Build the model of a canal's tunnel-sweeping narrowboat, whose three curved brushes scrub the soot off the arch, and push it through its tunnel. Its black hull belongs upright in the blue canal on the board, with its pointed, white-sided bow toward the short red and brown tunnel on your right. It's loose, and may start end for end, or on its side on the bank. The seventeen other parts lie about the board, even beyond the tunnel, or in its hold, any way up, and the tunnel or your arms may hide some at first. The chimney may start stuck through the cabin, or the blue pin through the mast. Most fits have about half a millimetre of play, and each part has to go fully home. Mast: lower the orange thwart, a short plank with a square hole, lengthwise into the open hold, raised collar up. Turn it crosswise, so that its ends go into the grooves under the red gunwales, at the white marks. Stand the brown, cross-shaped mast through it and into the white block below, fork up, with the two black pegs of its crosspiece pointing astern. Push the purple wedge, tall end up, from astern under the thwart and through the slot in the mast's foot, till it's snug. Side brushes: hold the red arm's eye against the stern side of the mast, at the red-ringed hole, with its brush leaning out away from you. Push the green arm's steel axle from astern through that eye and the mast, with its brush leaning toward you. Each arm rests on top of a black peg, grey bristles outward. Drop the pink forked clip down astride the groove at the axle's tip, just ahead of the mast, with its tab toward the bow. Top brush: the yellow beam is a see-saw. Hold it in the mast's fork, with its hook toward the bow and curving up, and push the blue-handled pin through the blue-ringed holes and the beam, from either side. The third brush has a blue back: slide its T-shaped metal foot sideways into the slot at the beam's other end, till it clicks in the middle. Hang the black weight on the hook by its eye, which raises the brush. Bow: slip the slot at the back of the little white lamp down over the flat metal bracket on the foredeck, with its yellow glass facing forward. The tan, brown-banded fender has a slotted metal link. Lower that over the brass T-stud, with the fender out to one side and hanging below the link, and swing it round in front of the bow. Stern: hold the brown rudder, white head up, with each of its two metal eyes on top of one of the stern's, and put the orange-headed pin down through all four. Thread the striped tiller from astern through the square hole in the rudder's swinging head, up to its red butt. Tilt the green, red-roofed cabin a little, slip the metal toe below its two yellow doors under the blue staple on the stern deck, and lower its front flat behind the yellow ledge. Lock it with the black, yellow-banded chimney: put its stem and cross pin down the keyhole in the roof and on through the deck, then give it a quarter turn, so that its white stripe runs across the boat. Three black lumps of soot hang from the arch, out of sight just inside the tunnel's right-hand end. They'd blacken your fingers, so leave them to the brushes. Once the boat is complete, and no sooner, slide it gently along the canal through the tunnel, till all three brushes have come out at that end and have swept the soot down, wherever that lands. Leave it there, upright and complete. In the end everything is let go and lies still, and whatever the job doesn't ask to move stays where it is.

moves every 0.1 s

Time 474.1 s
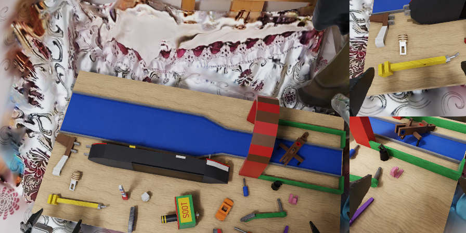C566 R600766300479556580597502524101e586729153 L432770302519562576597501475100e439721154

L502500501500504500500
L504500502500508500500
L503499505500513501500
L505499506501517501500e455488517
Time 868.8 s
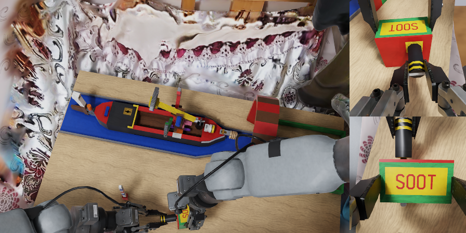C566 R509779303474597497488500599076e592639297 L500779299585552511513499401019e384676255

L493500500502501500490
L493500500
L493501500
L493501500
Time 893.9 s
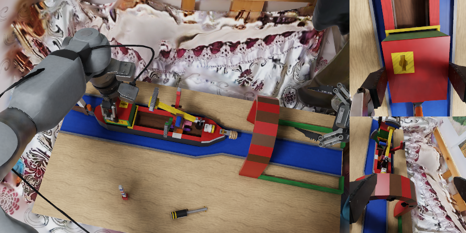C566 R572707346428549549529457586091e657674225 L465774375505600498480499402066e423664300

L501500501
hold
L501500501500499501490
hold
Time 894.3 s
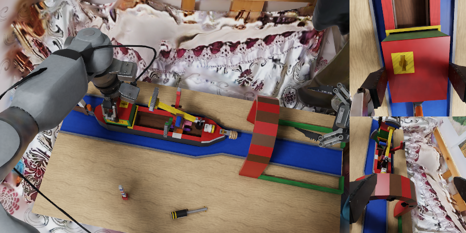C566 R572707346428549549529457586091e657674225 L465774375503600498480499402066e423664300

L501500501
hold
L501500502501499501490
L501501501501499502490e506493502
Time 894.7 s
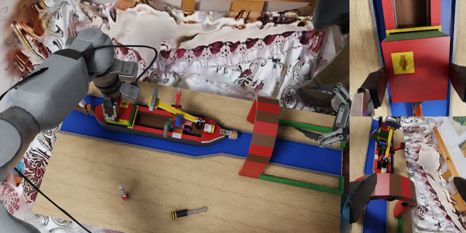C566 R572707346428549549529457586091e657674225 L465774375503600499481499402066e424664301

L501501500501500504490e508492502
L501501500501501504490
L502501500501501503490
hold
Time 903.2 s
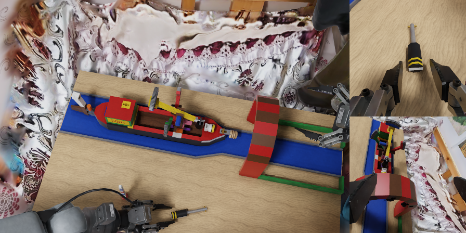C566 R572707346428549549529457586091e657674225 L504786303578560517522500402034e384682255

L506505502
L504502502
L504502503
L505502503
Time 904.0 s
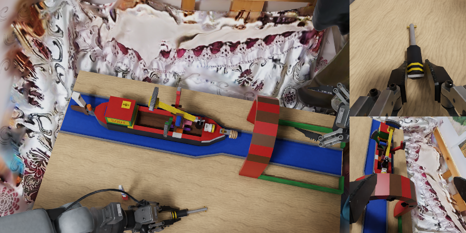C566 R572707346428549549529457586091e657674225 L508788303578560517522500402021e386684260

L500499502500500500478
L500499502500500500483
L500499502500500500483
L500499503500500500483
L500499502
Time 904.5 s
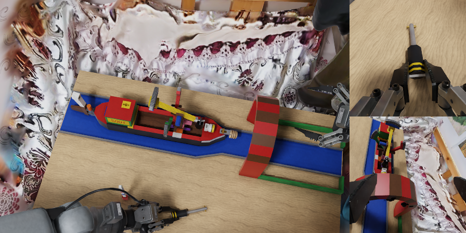C566 R572707346428549549529457586091e657674225 L508788303578560517522499402019e386684260

hold
hold
hold
L500493500
L500486501
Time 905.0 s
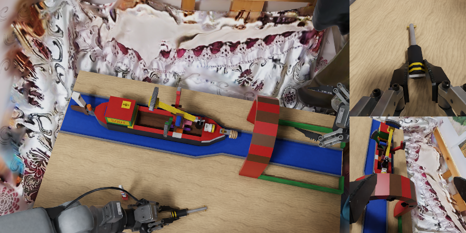C566 R572707346428549549529457586091e657674225 L507787304578561517521499402019e386683260

L501479502503503502490
L500478502506507505490
L500477505508510507490
L498478508510512508490
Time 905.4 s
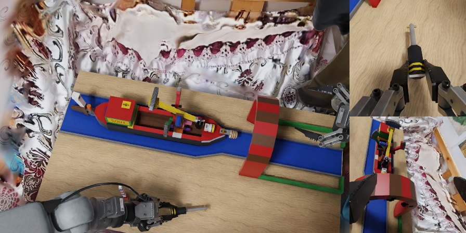C566 R572707346428549549529457586091e657674225 L507779304574566513510508401019e384679257

L496478513511512508490
L494478515510512509490
L493478519511512509490
L494476522511513509490e501494503
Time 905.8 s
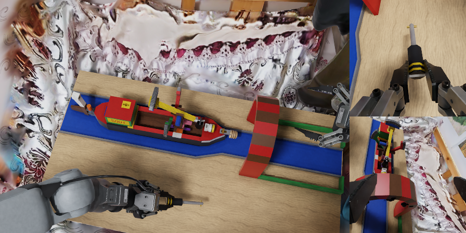C566 R572707346428549549529457586091e657674225 L504772310566574510489522403019e385674258

L491477524510513509490e502495505
L490476528511512509490
L488477530511512509490
L488477531511512509490
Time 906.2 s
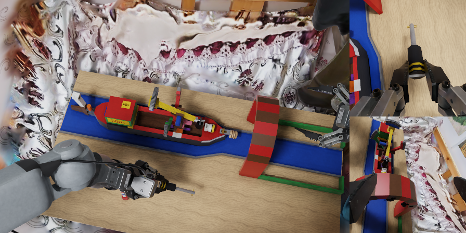C566 R572707346428549549529457586091e657674225 L499763319557582509468532411019e386671261

L487478534511512509490
L487477534511512510490
L486478534511512509490
L487479533510512508490e508493512
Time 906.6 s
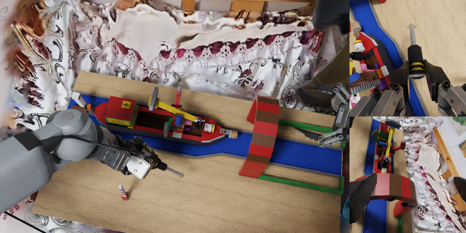C566 R572707346428549549529457586091e657674225 L493755331547587512447538424019e390665266

L490487523506507506490e505498508
L492487523506507505490
L488487525508510508490
L491487524507507506490
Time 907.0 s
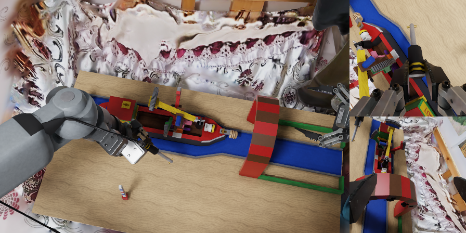C566 R572707346428549549529457586091e657674225 L489749341540590515435540435019e392663270

L491487524507507505490
L487488527508510508490
L491489522506507506490
L491489522506507506490
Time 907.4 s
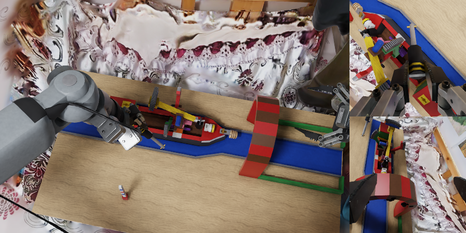C566 R572707346428549549529457586091e657674225 L485745349534592519424539447019e395660274

L486489527508510508490e507499509
L491491521506507505490e504501506
L493492520506507505490
L489493524508511508490
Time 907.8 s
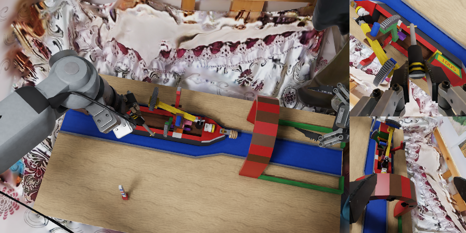C566 R572707346428549549529457586091e657674225 L481742358527593524414535462019e397659277

L487490529510512509490
L487491528510512509490
L489493525510512509490
L490495524510512509490
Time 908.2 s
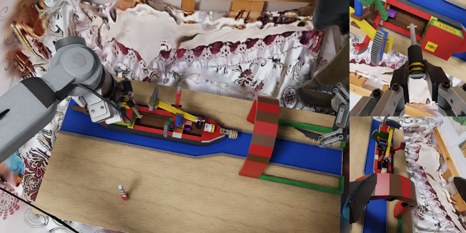C566 R572707346428549549529457586091e657674225 L475738369519592534405526483019e400657279

L492498520509512509490
L493500518509512509490
L494504514509513510490e500506503
L495507510508512509490
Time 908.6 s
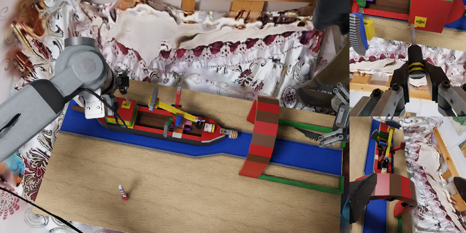C566 R572707346428549549529457586091e657674225 L471738377513589544401513503019e401658280

L500507503504507505490
L499508501504507504490
L499509502506509506490
L499511499505508506490e500495498
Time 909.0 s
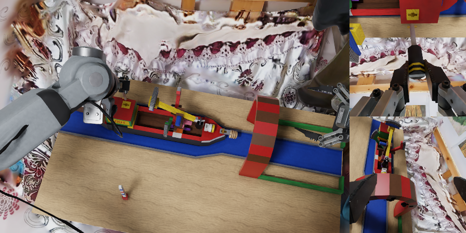C566 R572707346428549549529457586091e657674225 L471740379511586550401504515019e400659280

L501508497502504503490e502490499
L499506498501502502490
L500506499
L500509498500501501490
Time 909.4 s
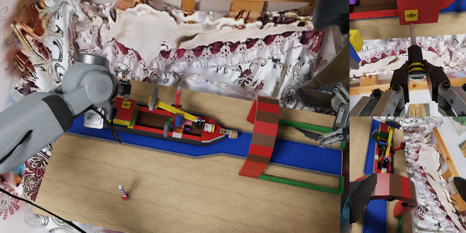C566 R572707346428549549529457586091e657674225 L471742379510585552402501518019e401657280

L499511498500502501490e503492501
L499509498e504489500
L497504498
hold
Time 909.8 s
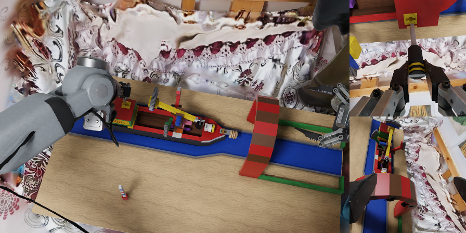C566 R572707346428549549529457586091e657674225 L471744379511585552402500519019e402655280

hold
hold
hold
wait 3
L501502500
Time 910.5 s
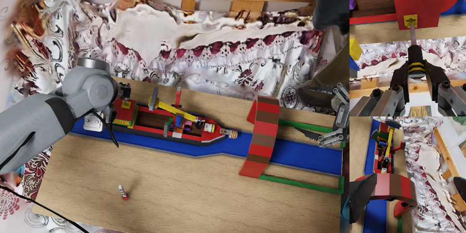C566 R572707346428549549529457586091e657674225 L471744378511585552402500520019e402655280

L501505500
L501507499
L500508498e504493502
L500506498e505490502
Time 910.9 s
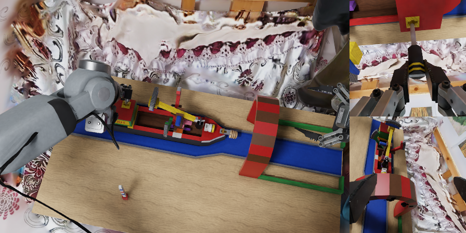C566 R572707346428549549529457586091e657674225 L471746378511585552402501520019e402654281

L498504499
L499503500
L500504500
L500505500
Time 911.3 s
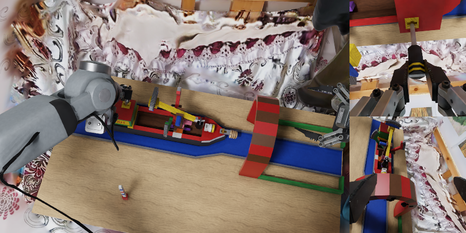C566 R572707346428549549529457586091e657674225 L471747378511585552402500520019e403652281

L499506499e505491502
L499505499e506489502
L498506499
L498508499
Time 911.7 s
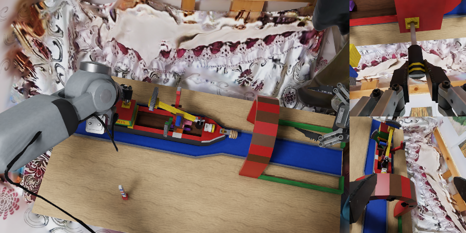C566 R572707346428549549529457586091e657674225 L471747379511584552402500520019e404650281

L498510498
L498513497
L498515496e505496504
L500500500500500500490
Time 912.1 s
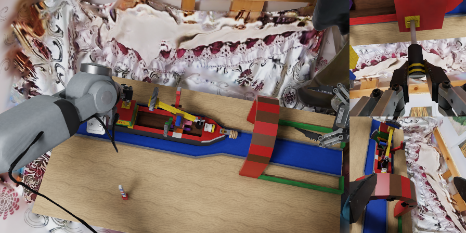C566 R572707346428549549529457586091e657674225 L471749379511584553402500520019e405649282

L500500500
L501497502
L502499501
L502499501
L502499501
L501498500502500498490
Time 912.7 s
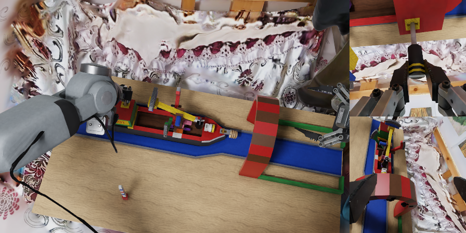C566 R572707346428549549529457586091e657674225 L471749379511584553402500520019e405649281

L501498498503499498490
L499498496503499498490
L499497496504500498490
L498498497
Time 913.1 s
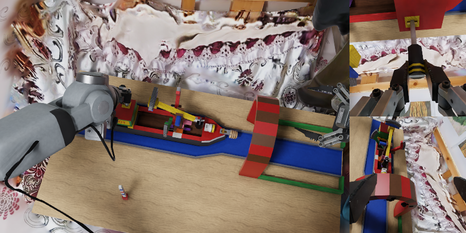C566 R572707346428549549529457586091e657674225 L471748378513581558402502519019e403650279

L499499498
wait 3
L499502499
L500503499
L500503499
L500504499
L500504498
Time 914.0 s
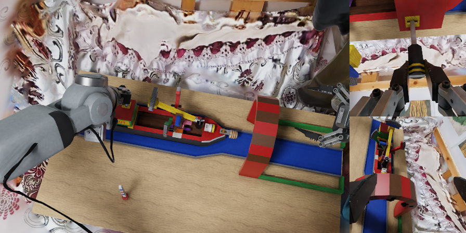C566 R572707346428549549529457586091e657674225 L471748378513580558402502519019e402650278

L500504498
L500503498
L499503498
L499503498
L499503499
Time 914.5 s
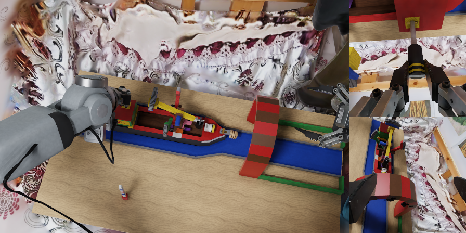C566 R572707346428549549529457586091e657674225 L471748378513580558402502519019e402650278

L499502500
L499502500
L500501501e504495502
L500501501e504495502
L501500501
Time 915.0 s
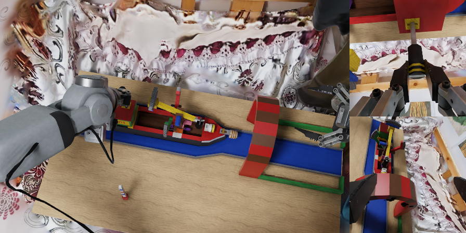C566 R572707346428549549529457586091e657674225 L471749378513581558402502519019e403649279

hold
L501499500
L502499499
L502500499
L501500498
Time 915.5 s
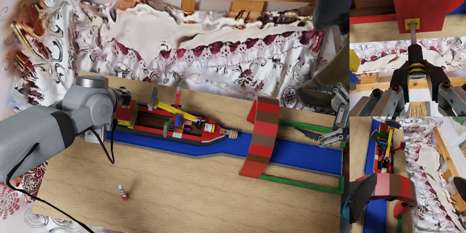C566 R572707346428549549529457586091e657674225 L471749378513580558402502519019e403649279

L501502499
L501505500
L500507500
L500506500
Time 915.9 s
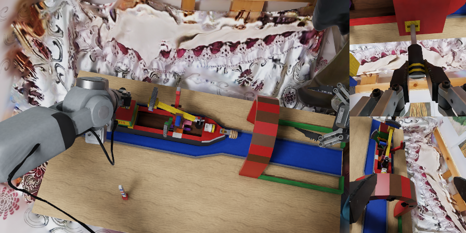C566 R572707346428549549529457586091e657674225 L471751378513580558402502519019e403650279

L500505500
L501506500
L501507500
L500505500
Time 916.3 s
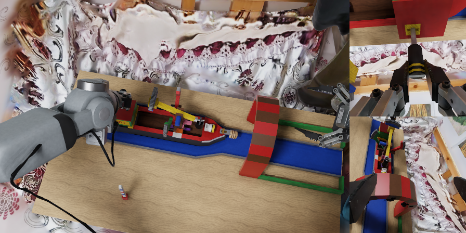C566 R572707346428549549529457586091e657674225 L471753378513580558402502519019e403651280

L500505500
L501506500
L501507500
L500505500
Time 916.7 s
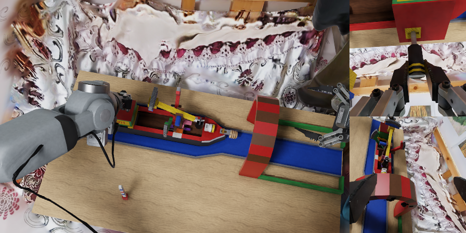C566 R572707346428549549529457586091e657674225 L471755378513580558402502519019e403651280

L500505500
L501506500
L501507500
L501505500
